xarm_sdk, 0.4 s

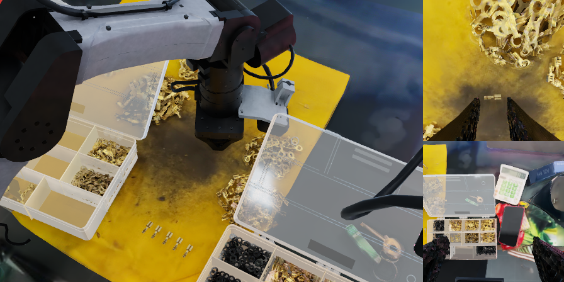R 281 -276 306, 47 1 -88, 1 -100 0, 94. L 413 70 24, 0 1 -100, -87 -49 0, 33. Camera 18 -161 739, 45 28 -85, 52 -86 -1
right.set_servo_cartesian([281.1, -275.8, 305.5, -180.0, -28.3, 0.7])
right.set_gripper_position(850)
left.set_servo_cartesian([412.8, 70.0, 23.8, -179.8, 0.9, -60.8])
left.set_gripper_position(295)

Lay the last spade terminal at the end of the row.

right.set_servo_cartesian([281.0, -275.9, 305.7, -179.9, -28.3, 0.6])
left.set_servo_cartesian([414.6, 69.7, 19.4, -180.1, 0.5, -61.3])
left.set_gripper_position(296)
